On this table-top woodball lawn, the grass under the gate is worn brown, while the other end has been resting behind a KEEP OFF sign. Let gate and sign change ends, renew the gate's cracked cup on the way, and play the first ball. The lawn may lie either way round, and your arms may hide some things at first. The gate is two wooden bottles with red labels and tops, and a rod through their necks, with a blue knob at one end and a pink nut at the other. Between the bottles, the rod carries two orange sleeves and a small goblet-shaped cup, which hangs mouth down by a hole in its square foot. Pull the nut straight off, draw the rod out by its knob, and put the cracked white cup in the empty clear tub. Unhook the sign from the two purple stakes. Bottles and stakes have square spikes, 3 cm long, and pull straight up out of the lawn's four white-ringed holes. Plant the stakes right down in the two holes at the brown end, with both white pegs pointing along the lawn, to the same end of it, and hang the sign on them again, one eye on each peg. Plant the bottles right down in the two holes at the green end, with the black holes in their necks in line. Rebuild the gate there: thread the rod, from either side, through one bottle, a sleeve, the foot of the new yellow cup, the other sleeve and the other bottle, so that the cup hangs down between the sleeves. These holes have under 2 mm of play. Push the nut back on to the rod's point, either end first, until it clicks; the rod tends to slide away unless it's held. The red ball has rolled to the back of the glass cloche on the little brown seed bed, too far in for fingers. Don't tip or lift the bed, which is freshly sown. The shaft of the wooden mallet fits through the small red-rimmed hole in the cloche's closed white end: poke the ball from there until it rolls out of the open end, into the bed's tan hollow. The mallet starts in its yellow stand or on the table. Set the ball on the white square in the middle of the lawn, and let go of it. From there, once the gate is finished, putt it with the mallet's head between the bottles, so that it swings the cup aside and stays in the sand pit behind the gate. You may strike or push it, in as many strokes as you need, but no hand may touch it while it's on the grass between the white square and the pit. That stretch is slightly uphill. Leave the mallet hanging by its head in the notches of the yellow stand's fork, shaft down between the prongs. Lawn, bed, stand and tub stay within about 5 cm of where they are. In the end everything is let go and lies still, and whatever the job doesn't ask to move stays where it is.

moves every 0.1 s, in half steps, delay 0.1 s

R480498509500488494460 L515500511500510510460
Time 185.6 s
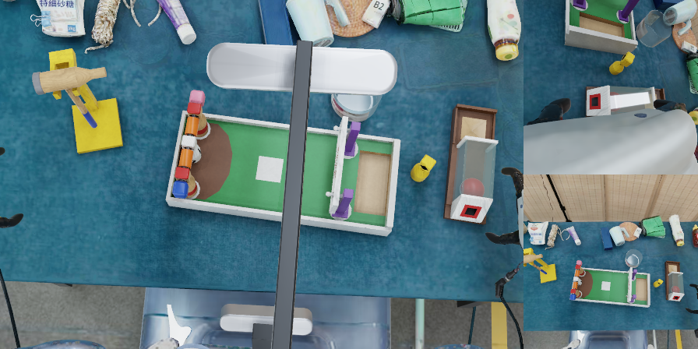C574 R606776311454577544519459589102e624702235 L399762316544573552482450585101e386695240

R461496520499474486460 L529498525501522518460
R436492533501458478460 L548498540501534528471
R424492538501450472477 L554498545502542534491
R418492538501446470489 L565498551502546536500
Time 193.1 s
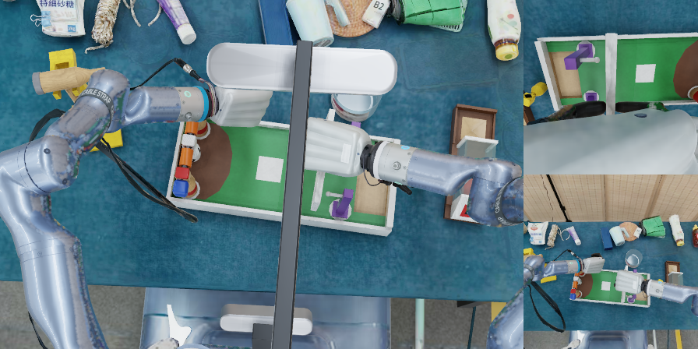C574 R531762328499599510402497518010e598670277 L494783366485582554595527486028e435693302

R586480448500518502497 L549546430495496486490
R597504443500518502497 L544548422493498488490
R605536437496522500497 L541542436494498492490
R601552437498522500497 L542534454496496496490
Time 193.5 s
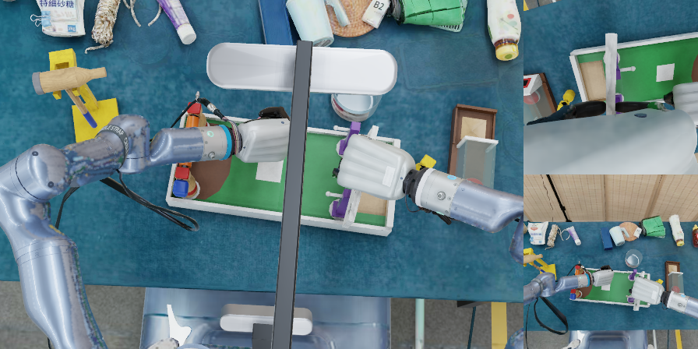C574 R547759318499599512404496529010e606665265 L505791352492584553597519485028e432700301

R589574434496522500497 L525536479
R575588432494522500497 L508544490
R557600433494522500497 L498536500
R547608436494522498497 L502526498
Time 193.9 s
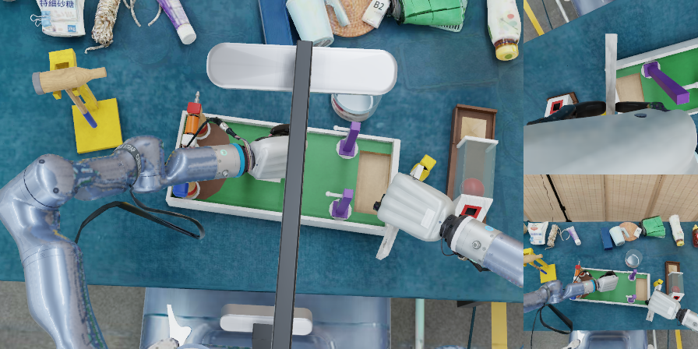C574 R565774306503599511409498542010e614674258 L510799348492585552598517486028e432708300

R529604441494520500497 L500512500
R520596449494518500497 L498504500
R507578470496512502497
R501564484496506502497
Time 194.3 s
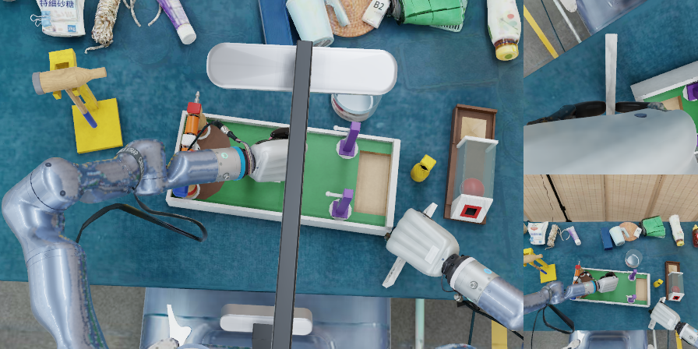C574 R571793296506599508415500553010e621691254 L510801348492585552598517486028e433710300

R498542496
R500528498
R500516498
R500506498
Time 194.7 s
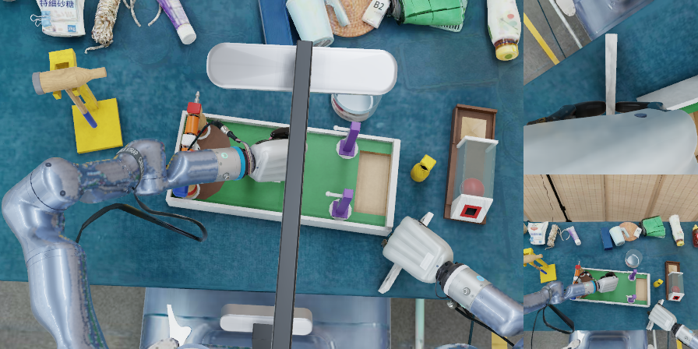C574 R571801295505600507416500554010e621699253 L510801348492585552598517486028e433710300

hold
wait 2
R500502498500500500530 L500500500500500500528
R500502498500500500530 L500500500500500500528
R500500500500500500517 L500500500500500500522
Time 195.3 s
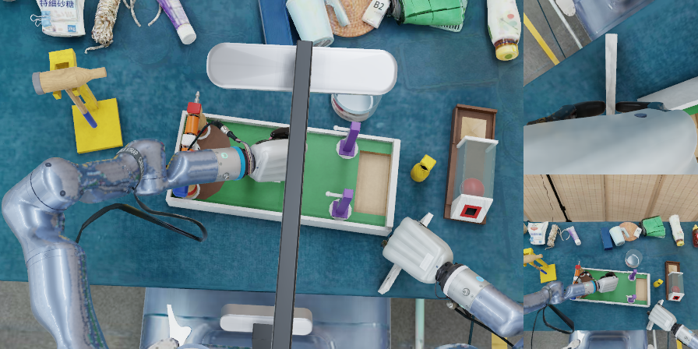C574 R571801295505600507416500554018e621700253 L510801348492585552598517486034e433710300

R500500500500500500505 L500500500500500500506
hold
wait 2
R500480498 L501482488
R498458496 L503464478
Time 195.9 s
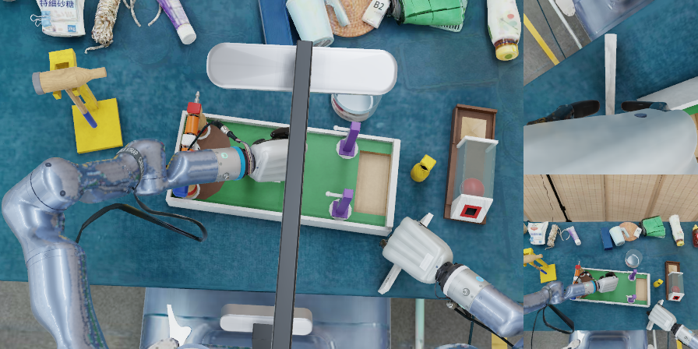C574 R571801294505600507416500554027e621699253 L510801347492585552597517486042e433709300

R498452496 L495452474496500498500
R500456496 L483452475492500498500
R502476498 L454448468482500495500
R502492498 L430444461472502493500
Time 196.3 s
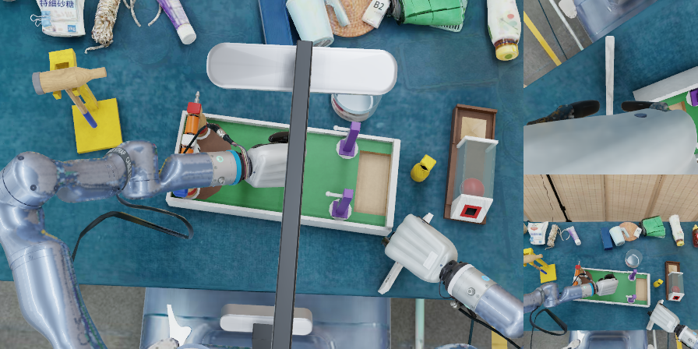C574 R570792294505600508416500555027e621692252 L508792341494588547598515485043e427701299

L414434458470502495500
L416428452470504495500
L411434448468500498500
L405442449470498499500
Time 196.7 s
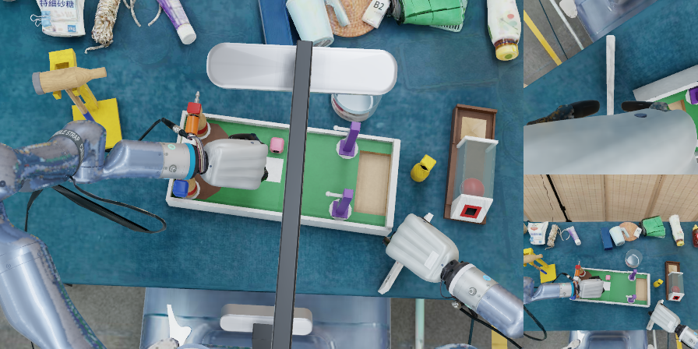C574 R570792294505600508416500555027e621691252 L491779331498597524598506483043e422683296

L407460450474496499500
L410478454476496501500
L428502465482496503500
L447514479488496503500
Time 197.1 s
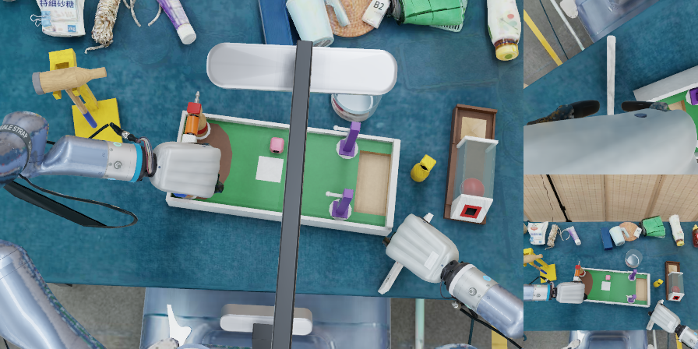C574 R570792294505600507416500554027e621691252 L473773322497600505599504485043e417674291

L473530487492496500500
L490542494
L500538496
L500528500
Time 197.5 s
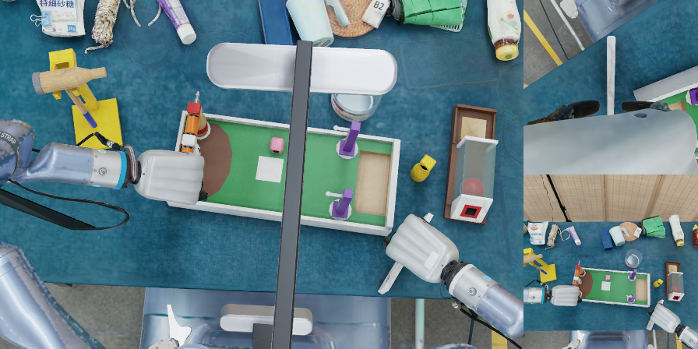C574 R570792294505600507416500554027e621691252 L467779319496600500599504486043e415678291

L502514502500500500460
L502506502500500500460
L502500502502500500476
L502500502502500500481
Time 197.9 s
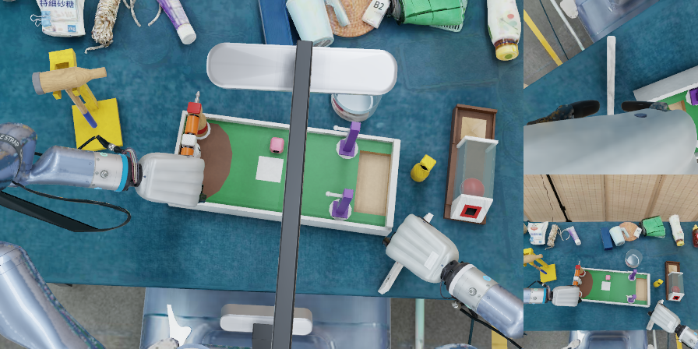C574 R570792294505600507416500554027e621691252 L467781319496600500599504486025e415681291

L500500502500500500481
L500500502500500500481
hold
hold
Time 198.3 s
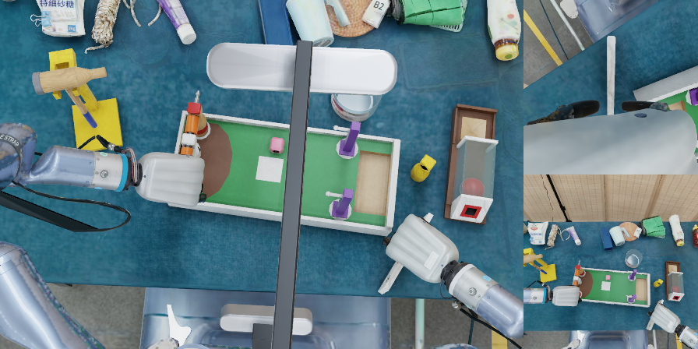C574 R570792294505600507416500554027e621691252 L467781320496600500599504486025e415681291

hold
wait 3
R474490509500492504512 L497500482
R449482516500486508512 L494500462
R415468530503478514508 L492500452
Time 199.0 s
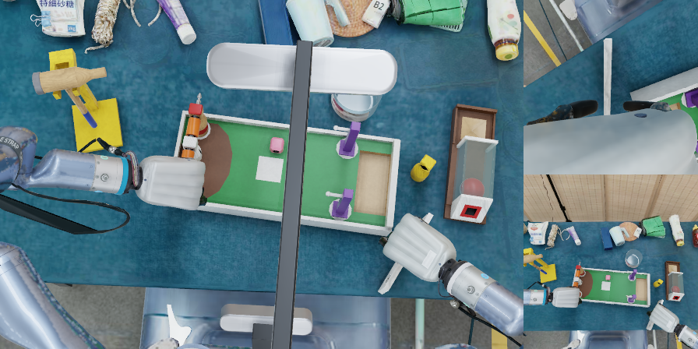C574 R567791294503600507414499552033e620690254 L468781317497600501599503486025e415680291

R396462537503474516500 L490500452
R384462546503472518500 L490500450
R382466548501474516500 L490500450
R384472554503476514500 L490500456
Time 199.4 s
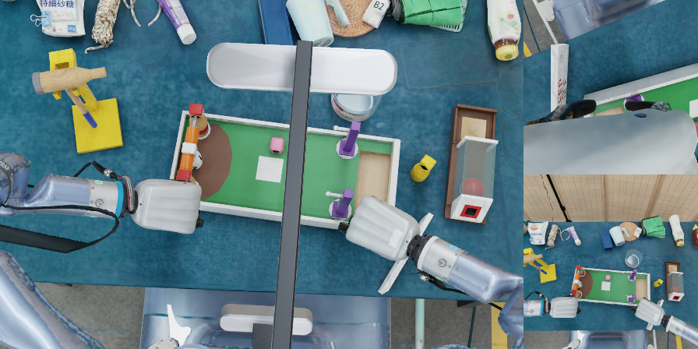C574 R547784302490599506408489537036e616690264 L466781307497600501599503486025e411677287

R385474556503478512500 L490500462
R387478560502482510500 L493500480
R385478562502484510500 L498500492
R385482564502486510500
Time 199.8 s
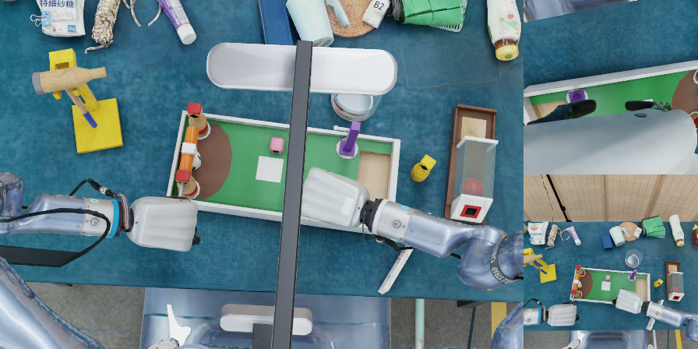C574 R524779313481598505405481523036e606692278 L465781301497600501599503486025e409676285

R387484566502488508500
R387486568502490506500
R387486570502492506500
R387488570502494504500
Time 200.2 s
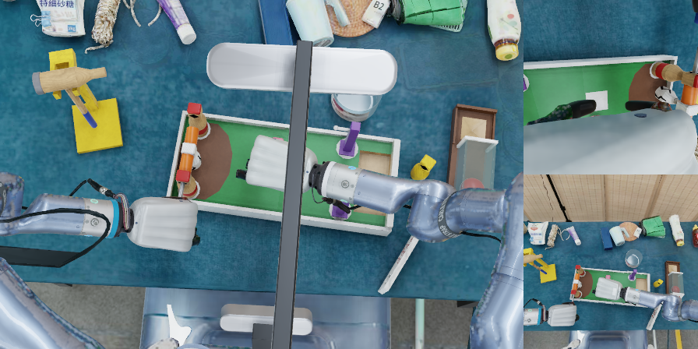C574 R502776326476597503404476516036e591696289 L465781301497600501599504486025e409676285

R389490569
R399490565
R409492558
R434496543
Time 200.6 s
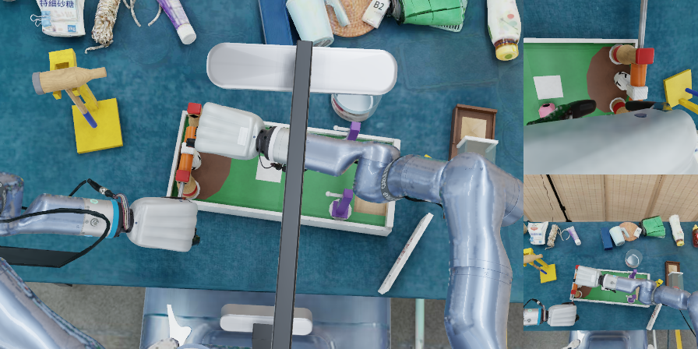C574 R481774339475597503404474514036e574698296 L465781301496600501599504486025e409676285

R453498528
R481502515
R494500506
hold
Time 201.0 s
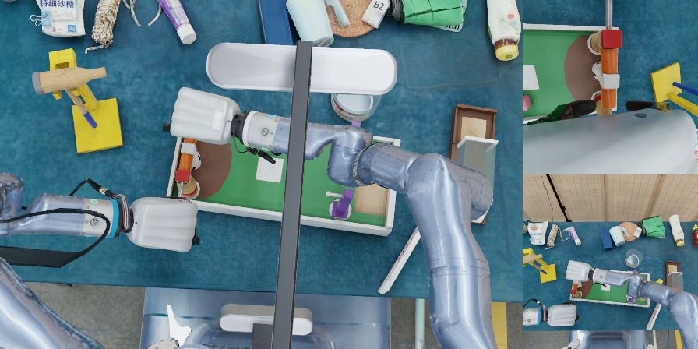C574 R474773344475597504404474514036e564701297 L465781301496600501599504486025e409676285

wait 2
R494524504
R488546509
R488550503
R488536501
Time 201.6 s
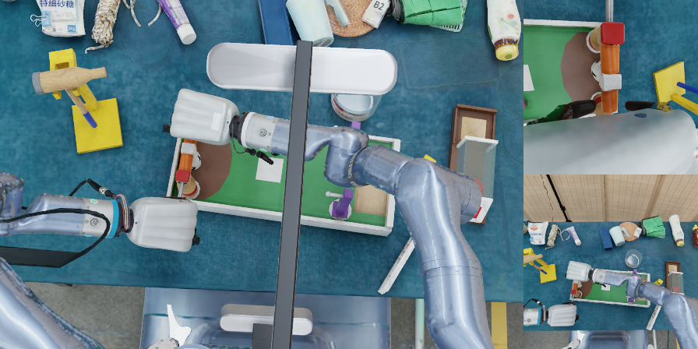C574 R473778345475597504404475514036e562705297 L465781301496600501599504486025e409676285

R494516500500500502461
R498506500500500502461
R500500500500500502486
R500502500500500500486
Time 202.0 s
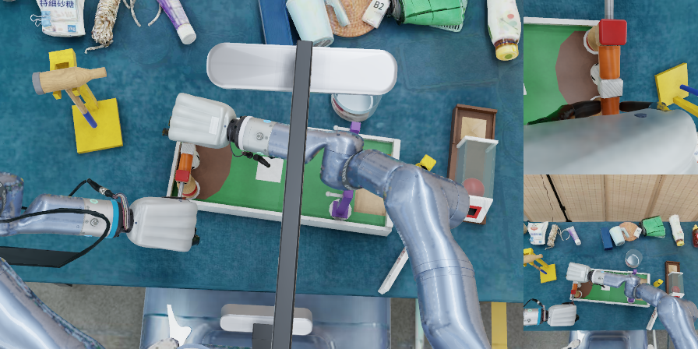C574 R471781345474597504404474514021e560709296 L465781301496600500599504486025e409676285

R500500500500500500486
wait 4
R503500516 L497500482
R504500534 L494500464
R503500528 L497500472
R500500510 L498500492
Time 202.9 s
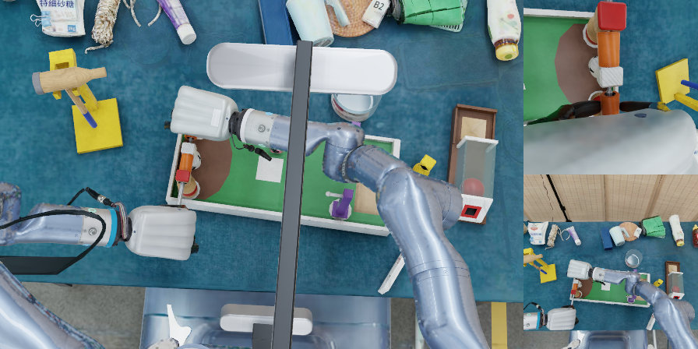C574 R472781349474596503405474515021e558709296 L465781297497600500599503486025e408676284

R498478498
R500454500
R510452496500500498490
R524468491500502494490
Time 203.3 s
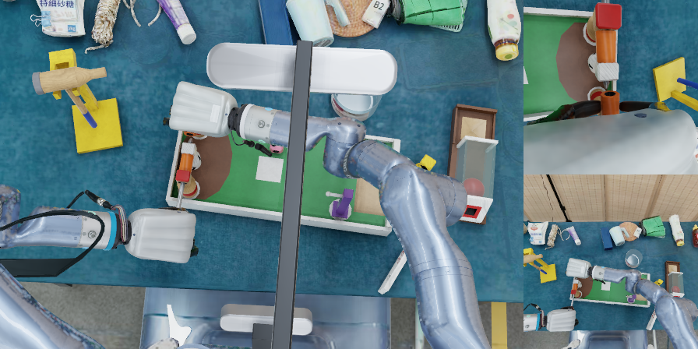C574 R472777348475597504404474513021e559705296 L465781296497600500599503486025e407676283

R549504476497500486490
R570526465495500482490
R590554466495502474490
R597566467495502472490
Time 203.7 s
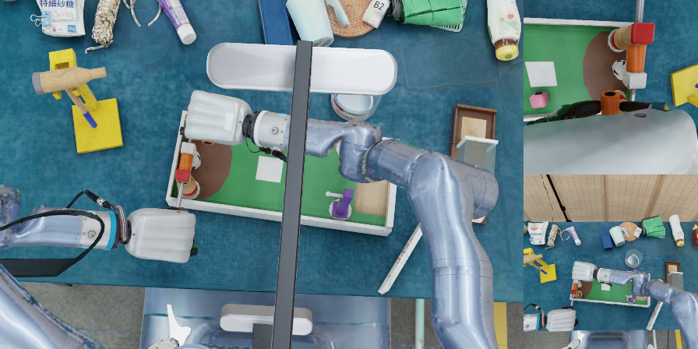C574 R483778343485599502402485513021e566697297 L464781297496600500599504486025e407676283

R593568471495502474490
R589564474495500474490
R567552481497500480490
R551542485499500484490
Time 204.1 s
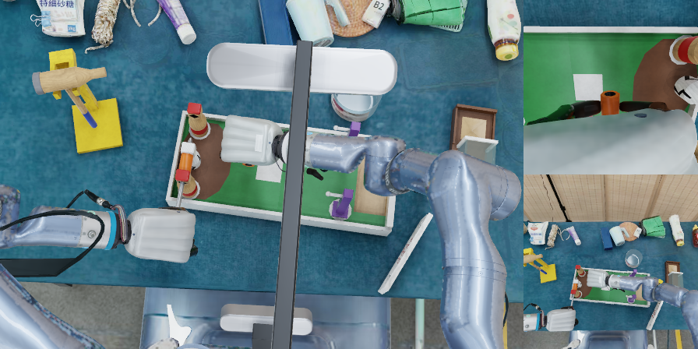C574 R500791338503600499401503514021e571696296 L464781297496600500599504486025e407676283

R526542491500500492490
R510544496
R502538498
R502526498
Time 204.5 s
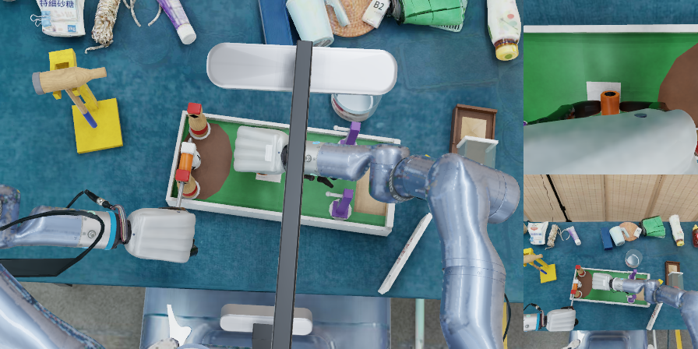C574 R505799336508600499401508514021e572699296 L464781297496600500599504486025e407676283

R500512500
R500506500
hold
hold
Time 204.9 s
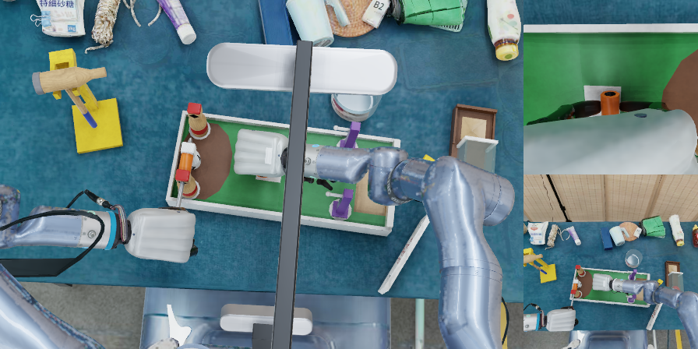C574 R505802336508600499401508514021e571701296 L464781297496600500599504486025e407675283

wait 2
R502500502500500500527
R500500500500500500527
R500500500500500500519
R500500500500500500505
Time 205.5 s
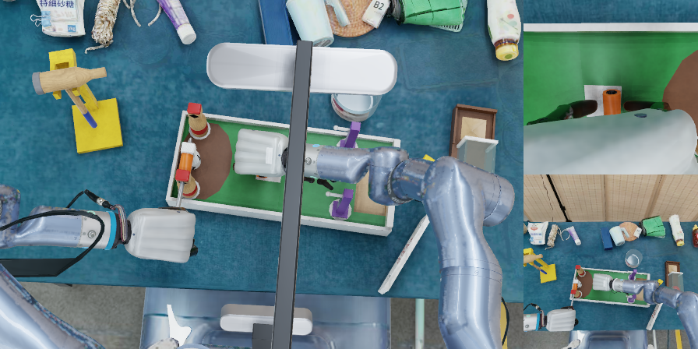C574 R505802336508600499401508514034e571701296 L464781297496600500599504486025e407675283

hold
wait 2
R498478500
R496456500
R484440505500502502506
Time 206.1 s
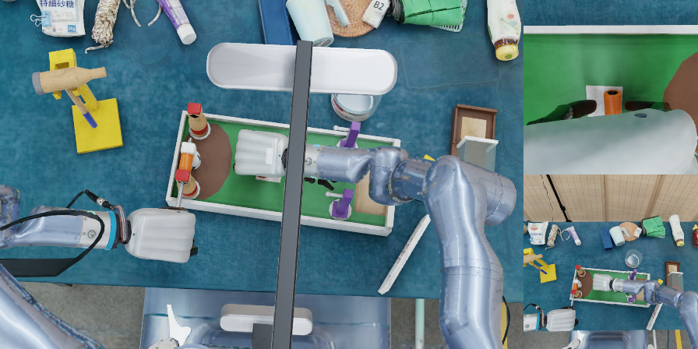C574 R505800336508600499401508513035e572699296 L464781297496600500599504486025e407675283

R476438505500502502506
R450430506500500506505
R430422509500500508500
R412416510502500508500
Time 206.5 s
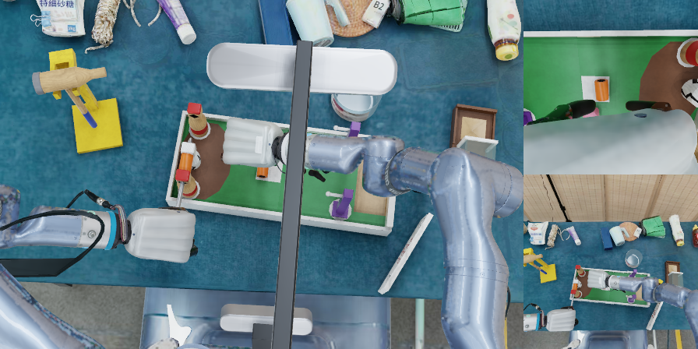C574 R498787337506600498401506514038e570690296 L464781297496600500599504486025e407675283

R408416508502500508500
R404438505502500506500
R408460504504498504500
R426492502
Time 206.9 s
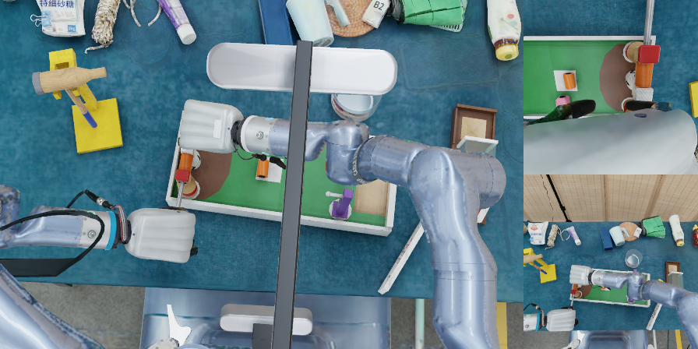C574 R480773338501600500401501515038e562684296 L464781297496600500599504486025e407675283

R444512501500500502500
R472534499
R488544499
R498540498
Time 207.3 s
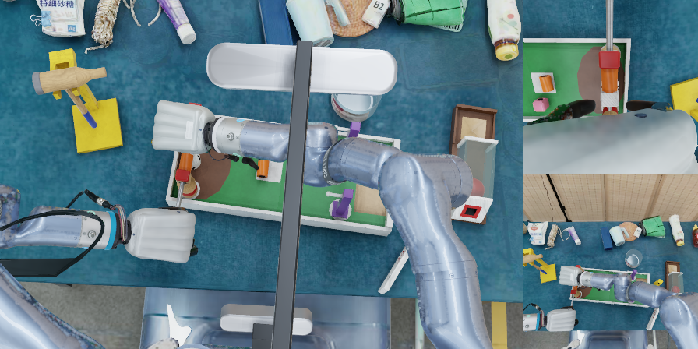C574 R471776339500600501401500514038e554688296 L464781297496600500599504486025e407675283

R500530500
R498514500500500502460
R500506500500500502460
R500500500500500500484
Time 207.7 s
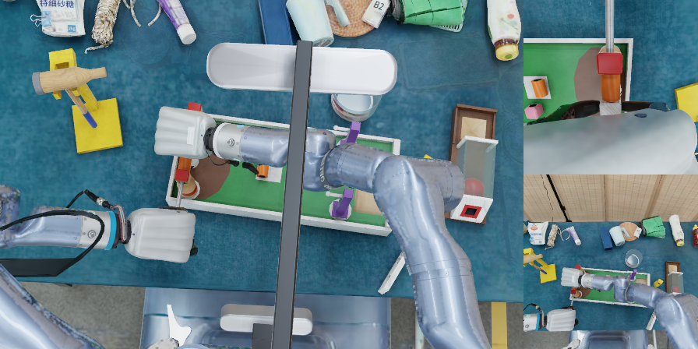C574 R471781338500600501401499514023e554693297 L464781297496600500599504486025e407675283

R498498500500500500484
R498498500500500500484
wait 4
R501500512 L497500480
R503500524 L494500460
R505500528 L496500468
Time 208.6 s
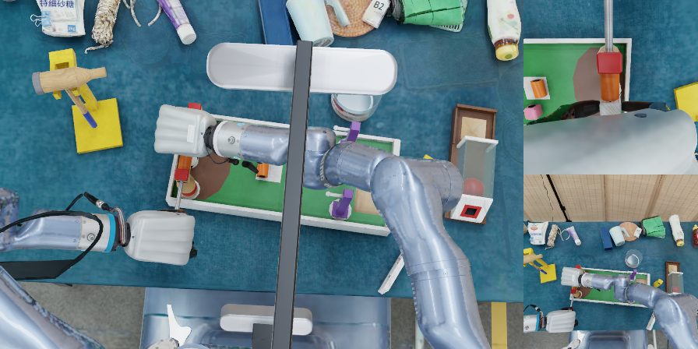C574 R471781340499600499401499515023e553693297 L464781294496600501599504486025e407675283

R503500526 L498502490
R501502514
R502502506
R502478500
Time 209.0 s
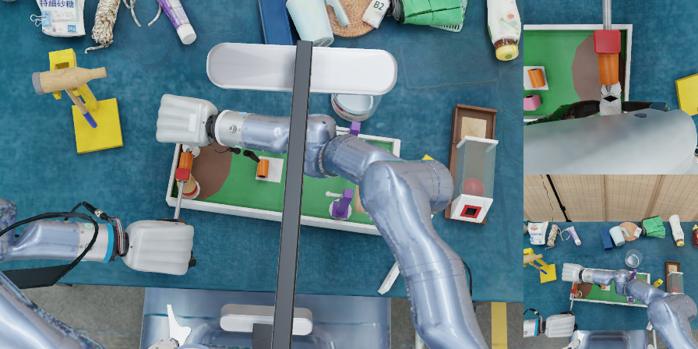C574 R471781344499600500401499515023e551693296 L464781292497600501599503486025e406675281

R504452500
R525452511500504500490
R545470518500508500490
R586492532498516498490
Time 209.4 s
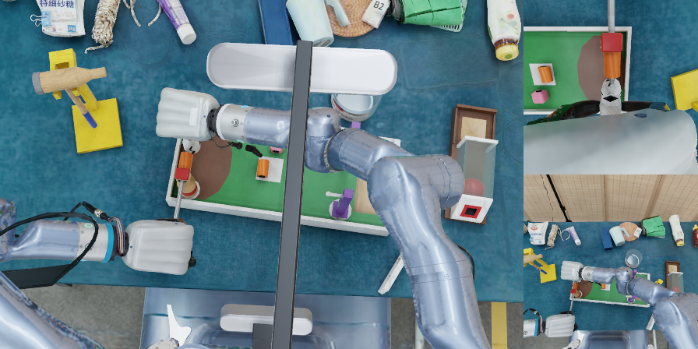C574 R473774344499600500401499515023e553687296 L464781292497600501599503486025e406675281

R612502541496520498490
R629506552498526498490
R629508554498528498490
R629508554498532500490
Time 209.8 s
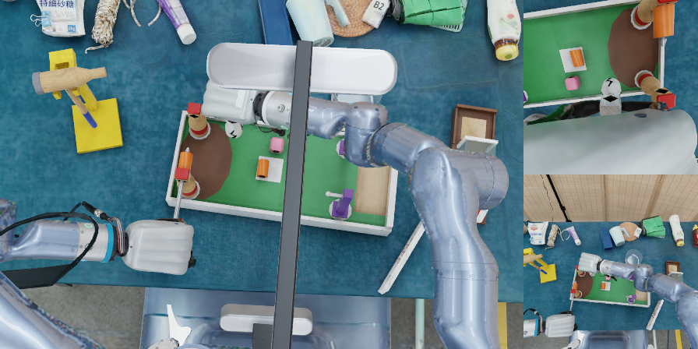C574 R495774353500600499404500529023e565685296 L464781292496600501599504486025e406675281

R629508556498532500490
R629508554498534500490
R629504558502534498490
R629504556502536498490
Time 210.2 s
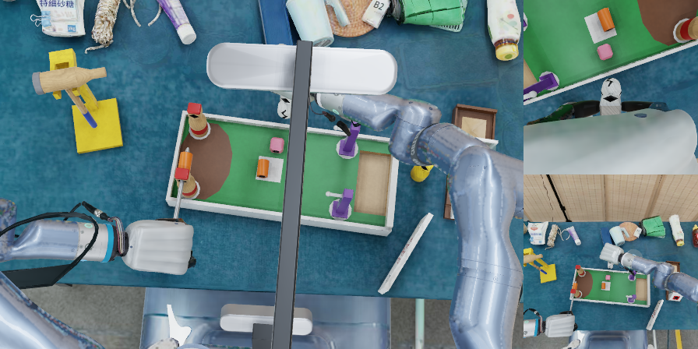C574 R519775363499600498413501550023e576685294 L464781292496600501599504486025e406675281

R629502554502536500490
R616502544502534500490
R606502539502530500490
R571512525502520500490
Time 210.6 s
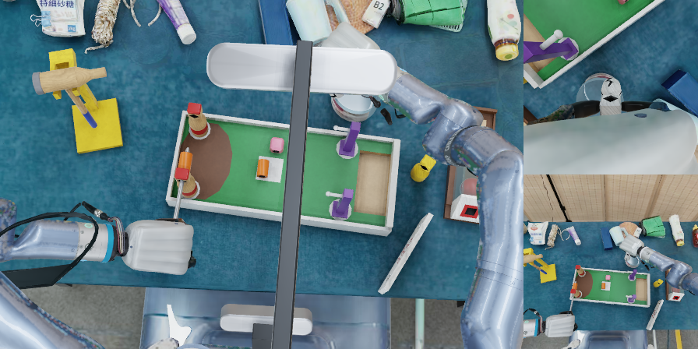C574 R543776373500600499427500569023e584687292 L464781292496600501599504486025e406675281

R553524517502514500490
R524552507500508500490
R510570502
R498574496
